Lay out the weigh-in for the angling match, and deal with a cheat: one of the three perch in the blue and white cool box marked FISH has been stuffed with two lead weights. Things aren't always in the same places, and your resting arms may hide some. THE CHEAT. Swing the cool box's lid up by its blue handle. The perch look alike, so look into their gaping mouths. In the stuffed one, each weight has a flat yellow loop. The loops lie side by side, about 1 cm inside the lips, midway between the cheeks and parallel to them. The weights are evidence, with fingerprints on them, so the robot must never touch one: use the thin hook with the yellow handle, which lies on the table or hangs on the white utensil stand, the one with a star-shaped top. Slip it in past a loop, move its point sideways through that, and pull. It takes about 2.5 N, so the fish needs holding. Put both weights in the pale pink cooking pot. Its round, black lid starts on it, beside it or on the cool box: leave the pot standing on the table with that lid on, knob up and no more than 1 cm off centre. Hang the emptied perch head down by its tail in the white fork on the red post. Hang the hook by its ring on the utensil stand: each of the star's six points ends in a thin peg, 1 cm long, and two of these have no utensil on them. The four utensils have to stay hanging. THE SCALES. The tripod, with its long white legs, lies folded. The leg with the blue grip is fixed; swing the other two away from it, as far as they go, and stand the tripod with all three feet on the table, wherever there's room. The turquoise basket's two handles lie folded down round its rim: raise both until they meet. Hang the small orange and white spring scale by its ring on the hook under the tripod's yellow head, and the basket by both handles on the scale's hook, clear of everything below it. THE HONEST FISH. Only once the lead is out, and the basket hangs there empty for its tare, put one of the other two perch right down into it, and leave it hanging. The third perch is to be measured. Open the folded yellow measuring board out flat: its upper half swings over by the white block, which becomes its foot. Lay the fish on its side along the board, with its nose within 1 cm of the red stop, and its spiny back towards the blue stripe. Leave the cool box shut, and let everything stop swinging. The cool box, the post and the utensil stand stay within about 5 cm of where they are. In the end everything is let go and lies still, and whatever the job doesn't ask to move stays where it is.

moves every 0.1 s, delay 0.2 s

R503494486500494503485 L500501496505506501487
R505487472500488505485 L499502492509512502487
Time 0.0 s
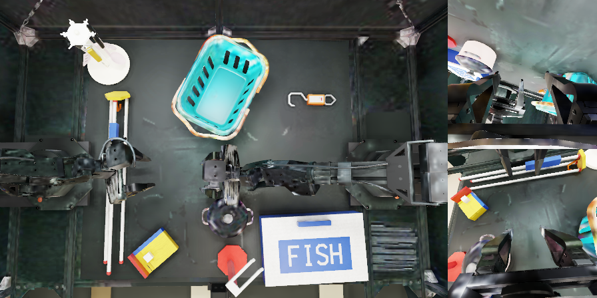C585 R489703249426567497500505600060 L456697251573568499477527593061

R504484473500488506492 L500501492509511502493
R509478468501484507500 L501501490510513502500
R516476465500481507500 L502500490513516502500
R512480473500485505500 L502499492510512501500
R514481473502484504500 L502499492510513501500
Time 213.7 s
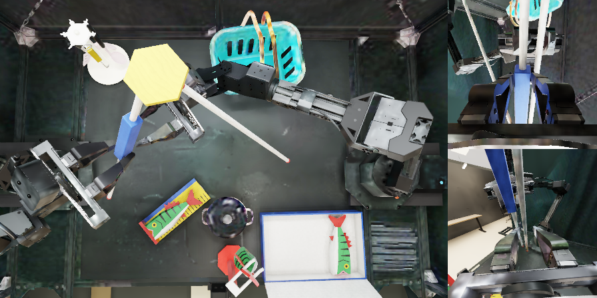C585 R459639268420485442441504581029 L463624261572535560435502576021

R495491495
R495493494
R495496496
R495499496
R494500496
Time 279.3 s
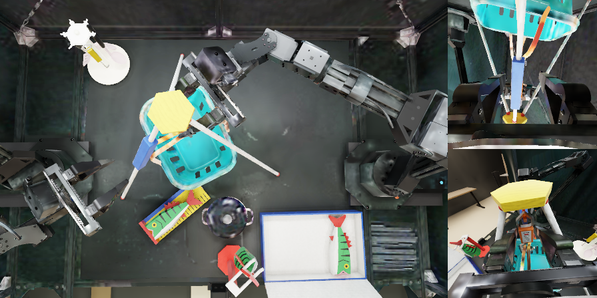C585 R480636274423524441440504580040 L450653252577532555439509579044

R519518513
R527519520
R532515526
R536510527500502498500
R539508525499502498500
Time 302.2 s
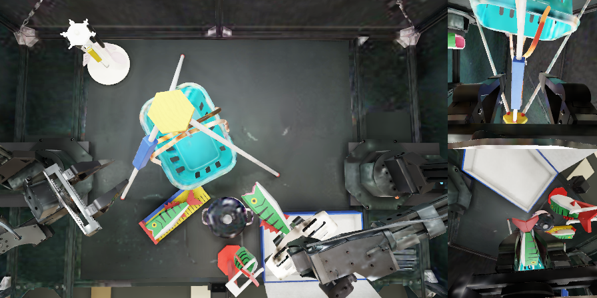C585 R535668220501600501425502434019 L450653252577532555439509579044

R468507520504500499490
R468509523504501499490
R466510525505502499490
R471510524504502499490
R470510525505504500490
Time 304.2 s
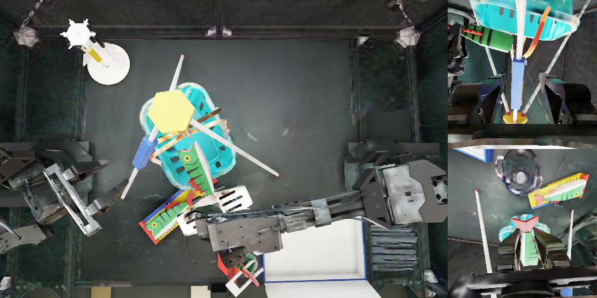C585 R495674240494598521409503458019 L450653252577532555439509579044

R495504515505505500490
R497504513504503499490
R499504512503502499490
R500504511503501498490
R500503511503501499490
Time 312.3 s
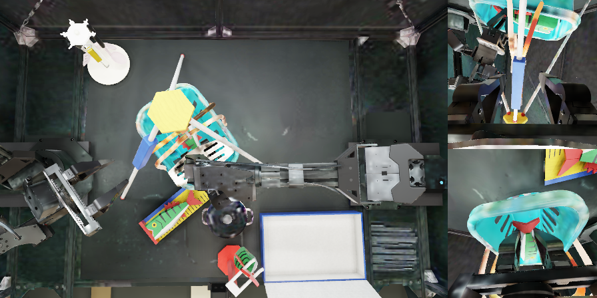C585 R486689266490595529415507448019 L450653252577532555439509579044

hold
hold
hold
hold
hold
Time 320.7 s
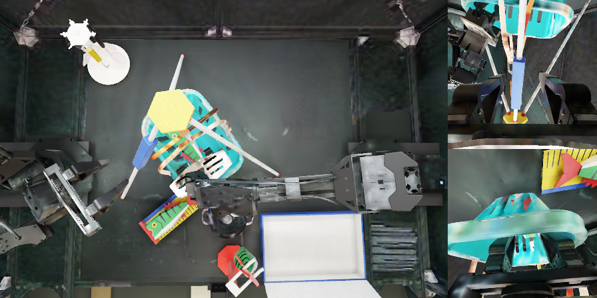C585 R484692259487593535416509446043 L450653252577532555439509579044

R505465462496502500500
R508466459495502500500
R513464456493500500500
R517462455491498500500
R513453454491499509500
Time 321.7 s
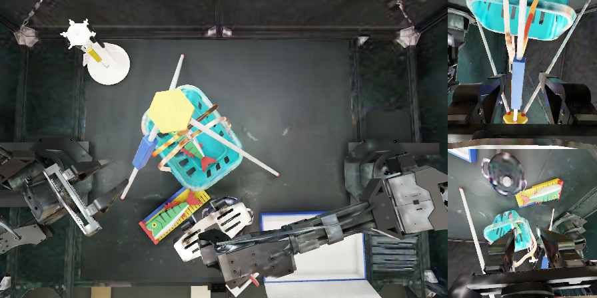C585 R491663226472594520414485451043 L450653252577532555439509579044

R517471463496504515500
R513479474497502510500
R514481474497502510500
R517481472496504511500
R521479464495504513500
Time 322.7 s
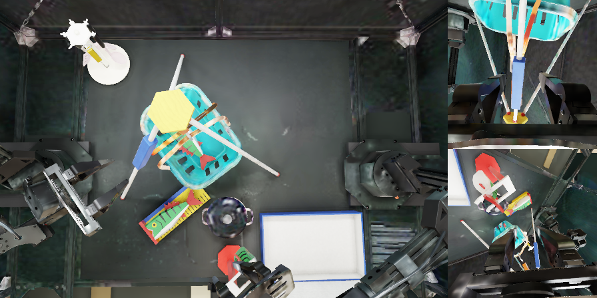C585 R504650200446582517419454464043 L450653252577532555439509579044

R518488473497501509500
R520488473495504511500
R524487467495504512500
R520489473496501509500
R520489475496501509500
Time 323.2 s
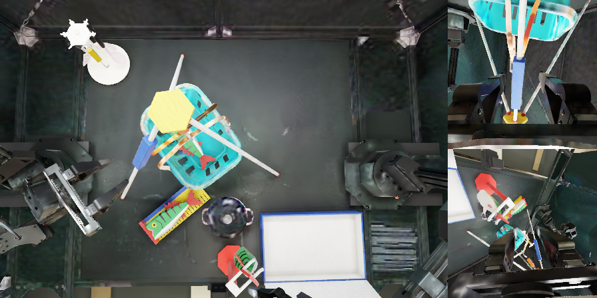C585 R513647188436575516424441471043 L450653252577532555439509579044

R522490475495504511500
R527490469495504512500
R522491475496501509500
R521493476496501509500
R522494476495504511500
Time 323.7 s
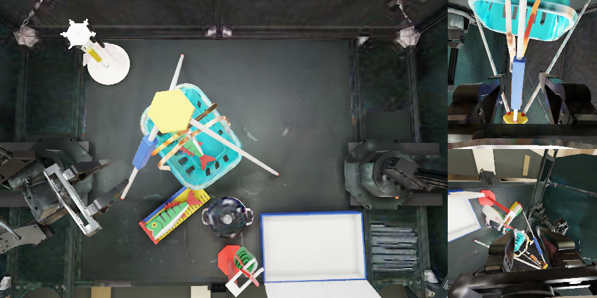C585 R523645176427567514432430477043 L450653252577532555439509579044

R527495470494504512500
R522498475497501508500
R522500476497502509500
R523501476495504511500
R529501471494504512500
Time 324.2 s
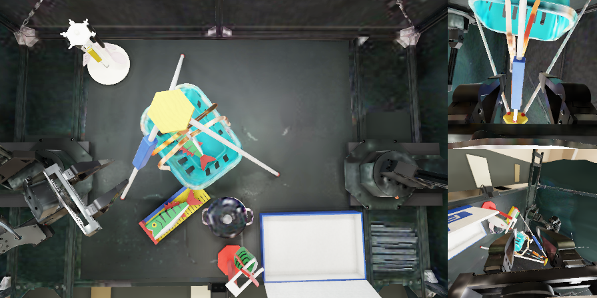C585 R532643167419557514441420486043 L450653252577532555439509579044

R523500476497501509500
R523501478497502509500
R526502477495504511500
R532502473493504513500
R525499478495502510500
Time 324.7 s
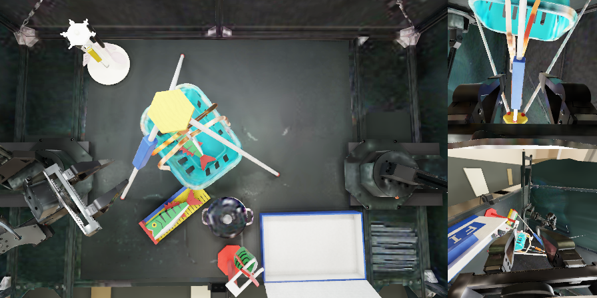C585 R541645158413547515451413493043 L450653252577532555439509579044

R525501481495503510500
R527505482494505512500
R533508480493506513500
R527504483495503510500
R525508488497504510500
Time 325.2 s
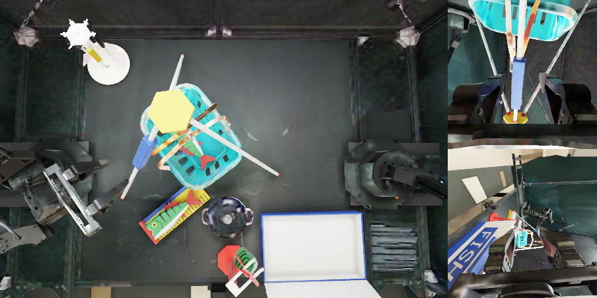C585 R553649150408535519465406502043 L450653252577532555439509579044

R525513491497506512500
R529519491497507513500
R524511492497504510500
R520514498499504509500
R517520504501506510500
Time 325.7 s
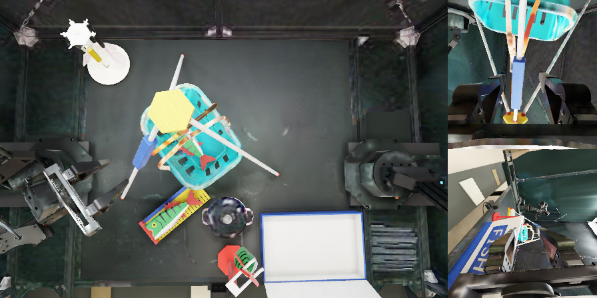C585 R564657147406522526479402505043 L450653252577532555439509579044

R519527507503507511500
R516520505503505509500
R511516507504504507500
R507513509503503506500
R505513510503503506500
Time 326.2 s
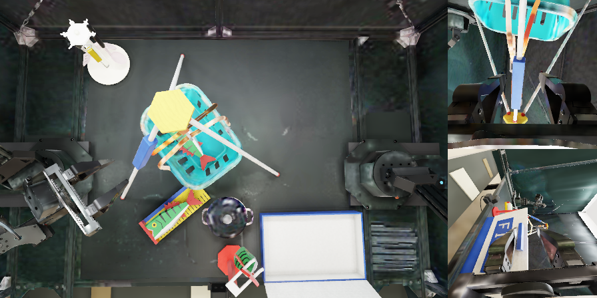C585 R571667149407509536491400502043 L450653252577532555439509579044

R504511508503502505500
R505509506502501504500
R504506505501501504500
R504505505501501504500
R504505504501501504500
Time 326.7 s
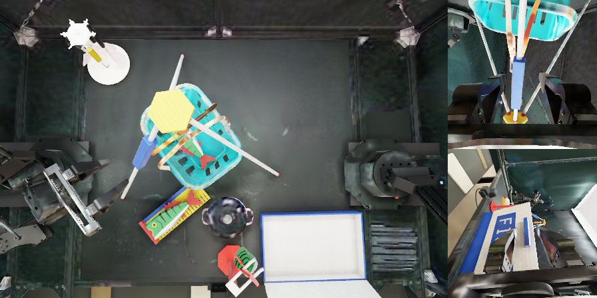C585 R572672153408503540496400497043 L450653252577532555439509579044

R504505504501501503500
R504505504501500503500
R503503503
R503501501
R503499500
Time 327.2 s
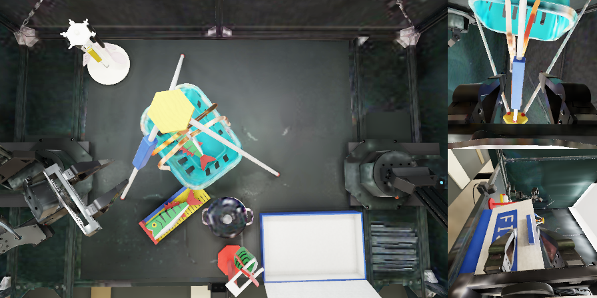C585 R572675155409499542498400493043 L450653252577532555439509579044

R503498499
R503498499
R503498499
R503498499
R502498499
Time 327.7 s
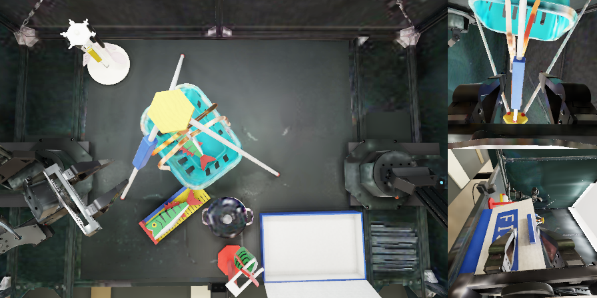C585 R573675155409499542498400494043 L450653252577532555439509579044

R502498499
R502498499
R502498499
R501499499
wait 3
R497497507
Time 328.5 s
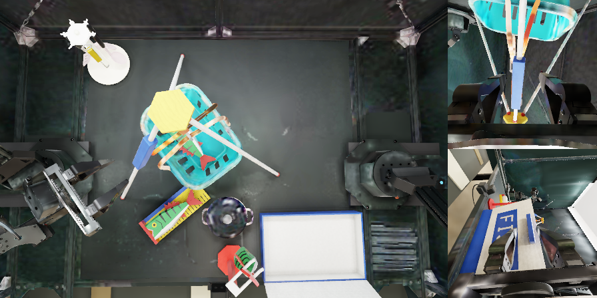C585 R573675155409498541499400494043 L450653252577532555439509579044

R495495512
R494492513
R494489512498501500495
R493489511498501500495
R492490511
R492490510
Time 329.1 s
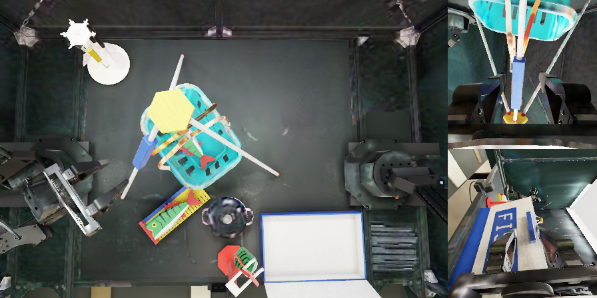C585 R573675159408497540500400492039 L450653252577532555439509579044

R493491508
R493492508
R493492509
R493491508
R494492506
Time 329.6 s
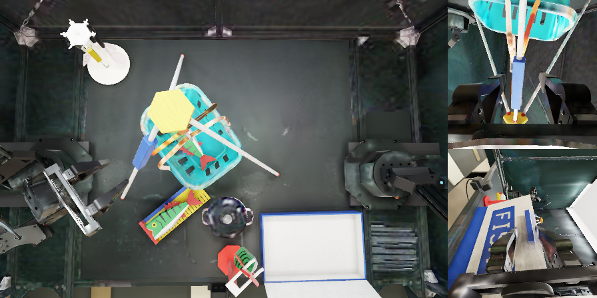C585 R571673161408497540500400492039 L450653252577532555439509579044

R495493504
R495494503
R495494503
R495494503
R495494503
R495494503
R495494503
R496495503
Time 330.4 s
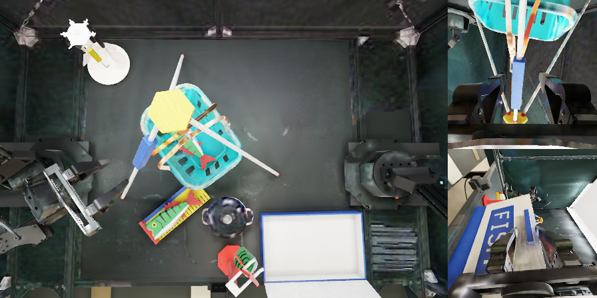C585 R571673162408497540500400493039 L450653252577532555439509579044

R497497502
R498496502
R498497501
R498497502
R498497502
R498497502
R498497502
R498497502
R498497501
R498498501
hold
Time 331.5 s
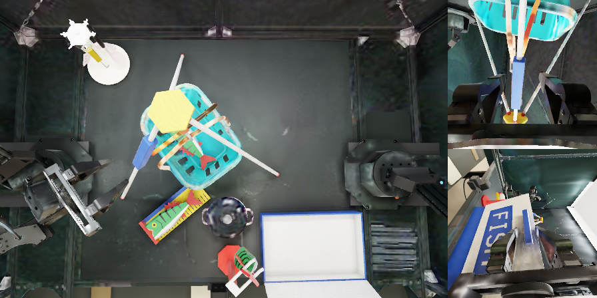C585 R570672163409497541500400494039 L450653252577532555439509579044

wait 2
R500499501500500500495
R500499501500500500495
R500499501500500500494
R500500501500500500494
R500500500500500500494
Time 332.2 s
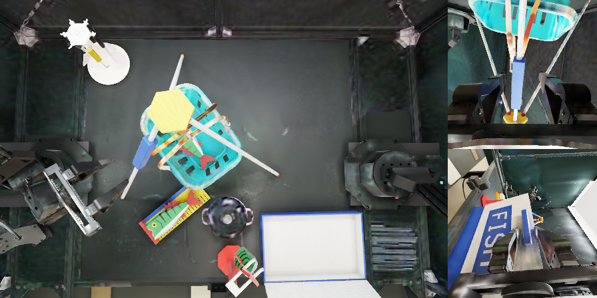C585 R570671163409498541500400494033 L450653252577532555439509579044

R500500500500500500494
R500500500500500500494
R500500500500500500494
R500500500500500500494
R500500500500500500494
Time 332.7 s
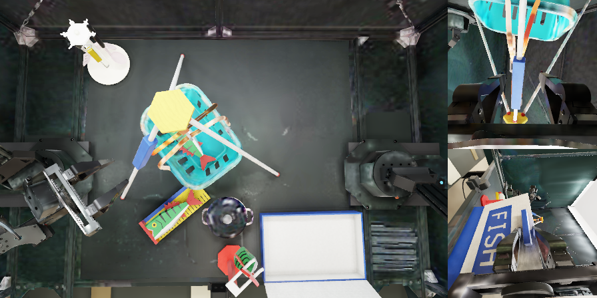C585 R570671163409498541500400494022 L450653252577532555439509579044

R500500500500500500494
R500500500500500500494
R500500500500500500494
R500500500500500500495
R500501500500500500495
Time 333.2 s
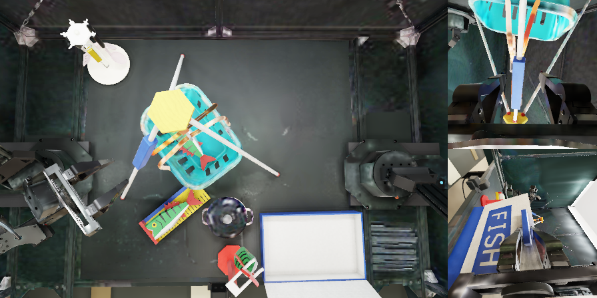C585 R570671163409498541500400494016 L450653252577532555439509579044

R500497513492500499507
R499494527483500499500
R499494535478500499500
R499497537478500499500
R500500538479501498500
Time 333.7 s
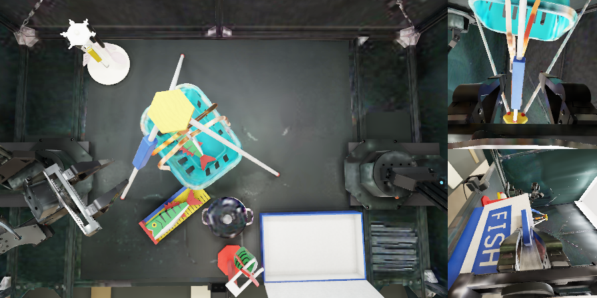C585 R570669170409505540500401512016 L450653252577532555439509579044

R500503538479502498500
R499507538479503498500
R499509537479503498500
R500513536479504497500
R500515536479504496500
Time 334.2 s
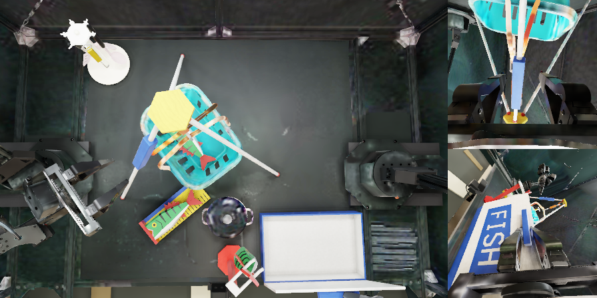C585 R569670187410522538498411546015 L450653252577532555439509579044

R500518535479504496500
R499521533480504495500
R500525531480504495500
R500528530480504495500
R500531528481504495500
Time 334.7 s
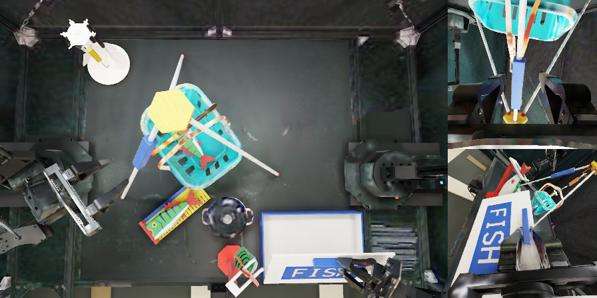C585 R569677202414541531496434575015 L450653252577532555439509579044

R501534525481503494500
R501536523481502494500
R501538521481502493500
R501538517483501493507
R501538515483500494500
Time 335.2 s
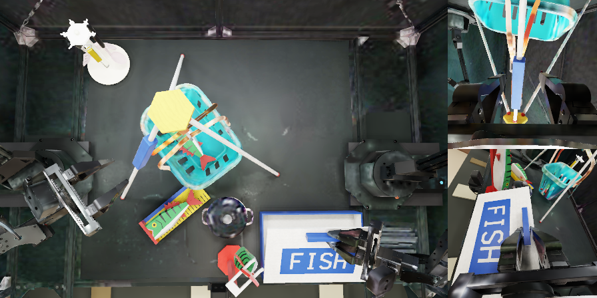C585 R569690214420557519497465593014 L450653252577532555439509579044

R502534510486499495500
R502530507489499495500
R502528506491499496500
R502527506492499496500
R502520505497498497522
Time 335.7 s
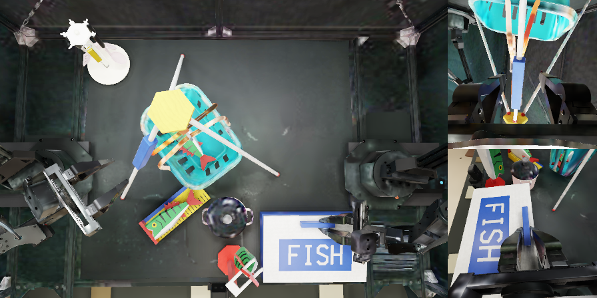C585 R569703218424565503497492600014 L450653252577532555439509579044

R502513504502498498522
R502508503504498498514
R501507504505499499500
R501507504505500499500
R501507504505500499500
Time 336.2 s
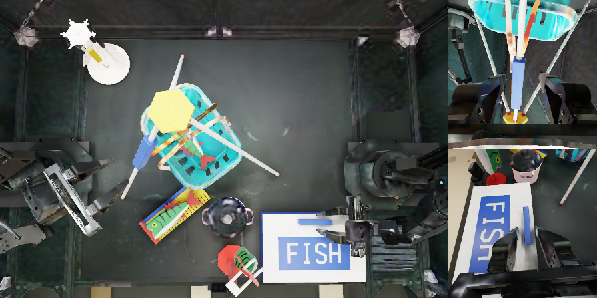C585 R569706218426567497496500600036 L450653252577532555439509579044

R501507504505500499500
R501496504505499499500
R501485504505499499500
R498476504503502504500
R496472504502504509500
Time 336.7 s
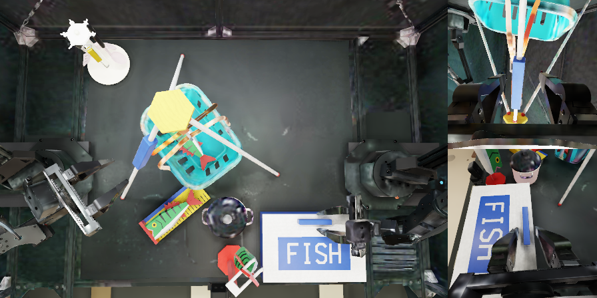C585 R569703219426567498495497600036 L450653252577532555439509579044

R494472505503504514500
R493472505504503517500
R495483503504502512500
R498493499504500505500
R500500497504499501500
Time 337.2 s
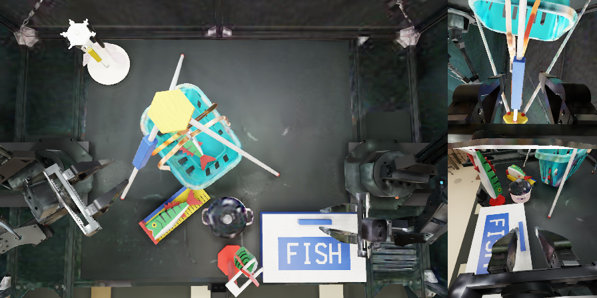C585 R566691222414551503503499600036 L450653252577532555439509579044

R501502497504498500500
R501502497504498500500
R501503496504498500500
R501503496505498500500
R501504497505498500500
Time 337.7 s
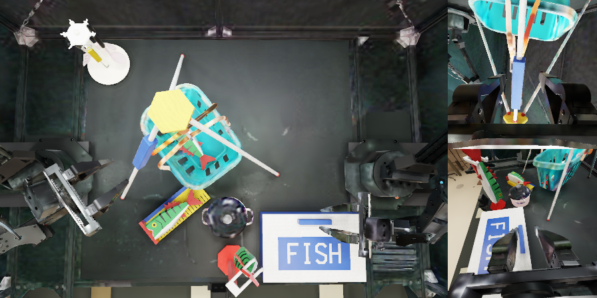C585 R566690222414550503504500600036 L450653252577532555439509579044

R501503497505499500500
R501504497505499499500
R501504497504498499500
R501504497504498499500
R501503497504499500500
R501503497505499500500
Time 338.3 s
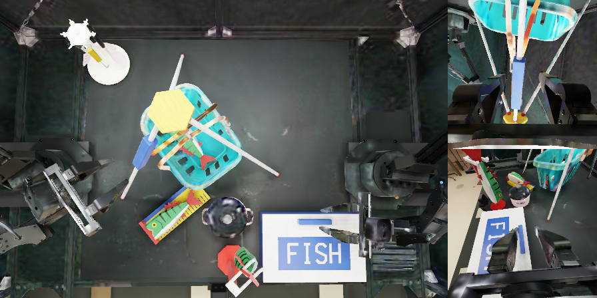C585 R566690222414550503503499600036 L450653252577532555439509579044

R500504497505499500500
R501504496504498499500
R501503496504498499500
R501503497504499499500
R501503497504499500500
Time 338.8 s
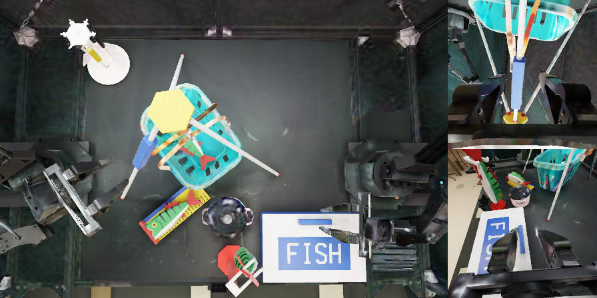C585 R566690222414550503503499600036 L450653252577532555439509579044

R501503497504499500500
R501503497504499500500
R501503497504498500500
R501503496504498499500
R501504496504498499500
R501504497504499499500
R500503497504499500500
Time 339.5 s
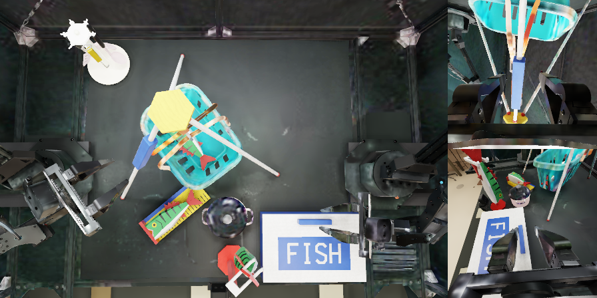C585 R566690222414550503503499600036 L450653252577532555439509579044

R500503497505499500500
R500503497505499500500
R501504498504499499500
R501503498504499499500
R501503497504499499500
R500503497504499500500
R500503497504499500500
R500503497504499500500
R501503497504499500500
R501503497504499500500
R501503497504498499500
R501504496505498499500
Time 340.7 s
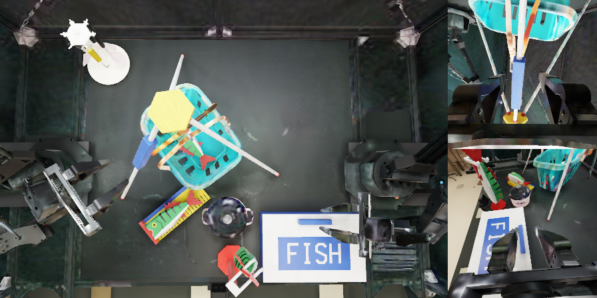C585 R566690222413550503504499600036 L450653252577532555439509579044

R501504497505499499500
R501504498504499500500
R500504497504499500500
R501503497505498500500
R501503497505499499500
R501504497504499499500
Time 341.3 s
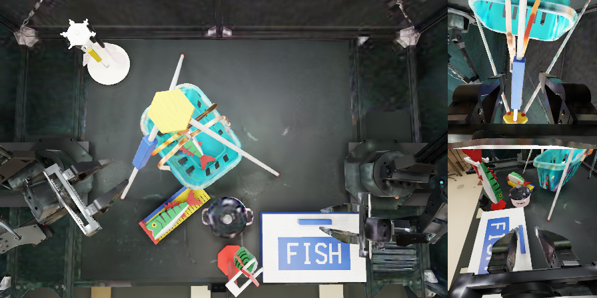C585 R566690222413550503503500600036 L450653252577532555439509579044

R501504497505499499500
R501504497504498500500
R500503497504498500500
R501503497504498499500
R501504497505499499500
R501505498505499499500
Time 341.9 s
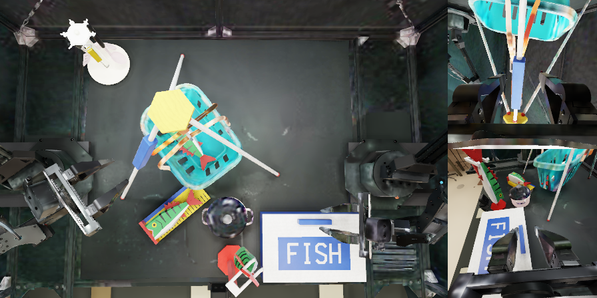C585 R566690222413550503503500600036 L450653252577532555439509579044

R501504498504499500500
R501504498504499500500
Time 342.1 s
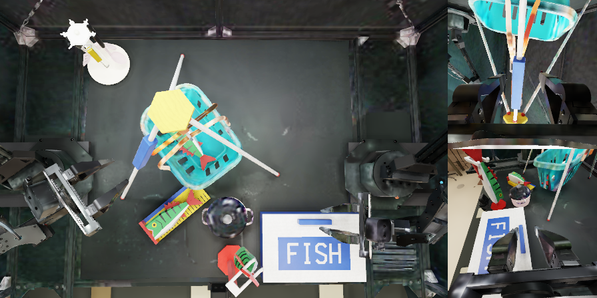C585 R566690222414550503503499600036 L450653252577532555439509579044

done
